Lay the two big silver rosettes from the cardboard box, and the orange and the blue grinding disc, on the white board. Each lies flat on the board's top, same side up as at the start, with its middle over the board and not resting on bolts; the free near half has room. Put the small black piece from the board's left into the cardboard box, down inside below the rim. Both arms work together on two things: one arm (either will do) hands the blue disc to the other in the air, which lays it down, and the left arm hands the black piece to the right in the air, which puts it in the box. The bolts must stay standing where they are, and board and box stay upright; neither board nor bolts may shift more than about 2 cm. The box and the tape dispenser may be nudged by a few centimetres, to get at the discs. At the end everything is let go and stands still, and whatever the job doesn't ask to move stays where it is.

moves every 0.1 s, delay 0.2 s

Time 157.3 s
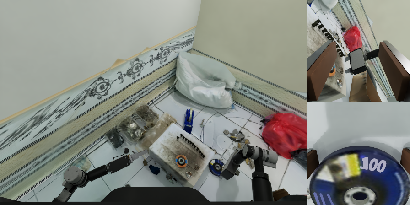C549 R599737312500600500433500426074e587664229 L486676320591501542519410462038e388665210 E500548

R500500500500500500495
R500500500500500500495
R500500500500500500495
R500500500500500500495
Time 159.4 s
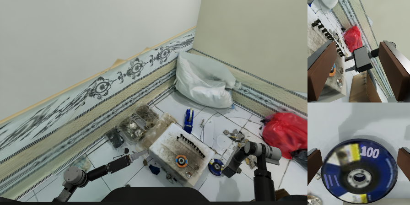C549 R598729313500600500433500426068e588664230 L486676320591501542519410462038e388665210 E500548

R497491503
R497492503
R498496502
hold
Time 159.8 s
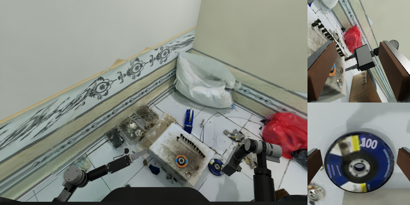C549 R597725314500600500433500426068e587664231 L486676320591501542519410462038e388665210 E500548

hold
hold
R502505499500500500514
R503509498500500500506
R503509497
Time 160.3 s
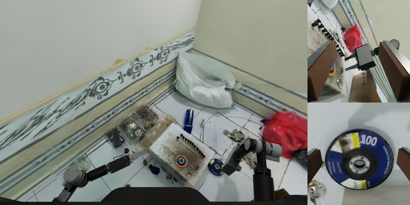C549 R597725314500600500433500426070e587664232 L486676320591501542519410462038e388665210 E500548

R503509497
R503508497
R502507497
R501504498
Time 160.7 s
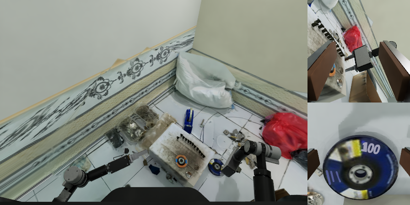C549 R598729313500600500433500426074e588664230 L486676320591501542519410462038e388665210 E500548

R501504499
R501506499
R501505498
R501504499
